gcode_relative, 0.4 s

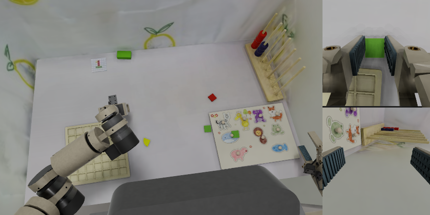R 224 -450 129, 94 0 -35, 35 3 94, 76. L 439 155 21, 34 3 -94, 9 -100 0, 24. Camera 133 30 904, 32 -4 -95, -13 -99 0

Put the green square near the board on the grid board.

T2 G91 G1 X-0.7 Y-0.8 Z20.8 A0.0 B0.0 C0.0 S18.6
